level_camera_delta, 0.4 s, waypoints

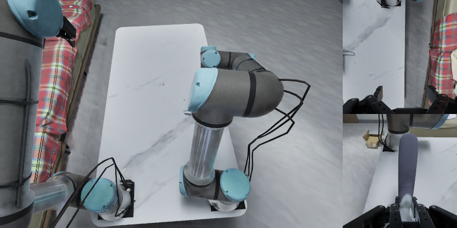R 184 858 543, 4 75 -66, -100 0 -7, 25. L -351 393 493, -2 96 29, -100 0 -7, 88. Camera 961, -1 85 52, 100 1 0

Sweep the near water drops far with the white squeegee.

R497502536500500500475
